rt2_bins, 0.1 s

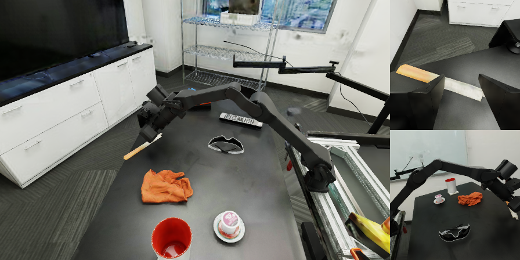R 616 -192 49, 64 -19 -75, -29 -96 0, 52. Camera 366 475 581, 7 -79 -61, -100 -9 0

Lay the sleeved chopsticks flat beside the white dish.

0 130 127 126 127 129 128 147
